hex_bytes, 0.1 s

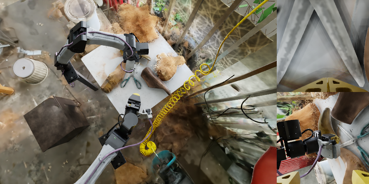R -12 716 105, 26 43 87, -12 90 -41, 50. L -47 889 377, -2 100 0, -100 -2 6, 0. Camera 912, 0 98 19, 100 0 0

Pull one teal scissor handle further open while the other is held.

8008008008008008007738257FB7A47F67F3803DD4
